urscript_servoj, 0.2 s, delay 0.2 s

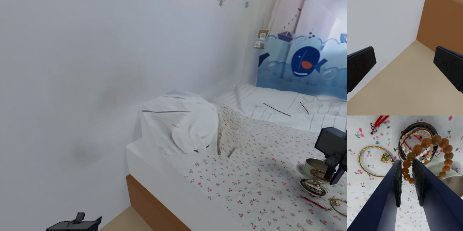R joints -29 41 69 -70 48 121 -106, 538 -560 95, 2 -4 -100, 98 21 1, 14. L joints -78 -89 104 -102 18 45 -21, 572 388 -200, 73 1 -68, 1 -100 -1, 86. Torso joints 138. Base. Camera 107 -1 561, 90 0 -44, 0 -100 0
servoj([-0.4981, 0.7235, 1.1992, -1.2152, 0.8376, 2.1170, -1.8483]) # right
rq_move(214) # right
servoj([-1.3575, -1.5512, 1.8191, -1.7779, 0.3130, 0.7786, -0.3715]) # left
rq_move(0) # left
set_torso([0.138])
set_base([0.000, 0.000, 0.0000])

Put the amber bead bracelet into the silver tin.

servoj([-0.3263, 0.7805, 1.1063, -1.0359, 0.7110, 2.0743, -2.1940]) # right
rq_move(231) # right
